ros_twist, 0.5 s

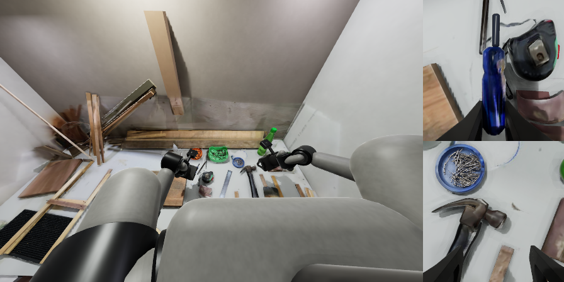R 432 -220 125, 46 21 -86, 43 -90 0, 56. L 382 164 92, 28 -24 -93, -39 -91 12, 18. Base. Camera 63 61 677, 70 0 -72, 0 -100 0

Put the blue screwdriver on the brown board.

right_twist: {linear: {x: 0.000, y: 0.000, z: 0.000}, angular: {x: 0.00, y: 0.00, z: 0.00}}
right_gripper: {position: 0.057}
left_twist: {linear: {x: -0.057, y: 0.087, z: -0.002}, angular: {x: 0.09, y: 0.07, z: 0.01}}
left_gripper: {position: 0.000}
cmd_vel: {linear: {x: 0.000, y: 0.000}, angular: {z: 0.000}}
